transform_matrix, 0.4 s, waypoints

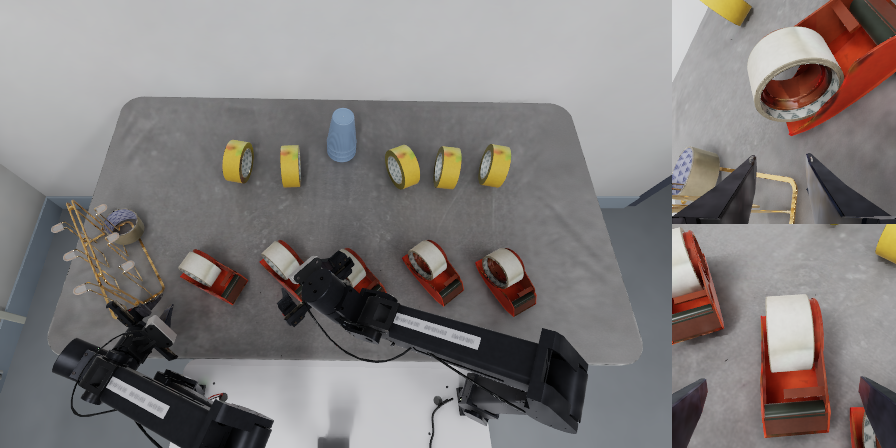R 229 64 148, 53 53 -66, 69 -72 -2, 88. L 181 362 101, 84 -13 -52, -51 -51 -70, 28. Camera 0 1 907, 42 -1 -91, 1 -100 1
right matrix: 0.489 0.692 0.532 0.229 0.445 -0.722 0.530 0.064 0.751 -0.022 -0.660 0.148; gripper: 0.088
left matrix: 0.173 -0.507 0.845 0.181 -0.853 -0.505 -0.129 0.362 0.492 -0.698 -0.520 0.101; gripper: 0.028

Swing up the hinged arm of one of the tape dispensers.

right matrix: 0.463 0.790 0.401 0.229 0.603 -0.613 0.511 0.126 0.650 0.005 -0.760 0.133
left matrix: 0.180 -0.503 0.845 0.181 -0.840 -0.525 -0.134 0.360 0.511 -0.686 -0.518 0.101
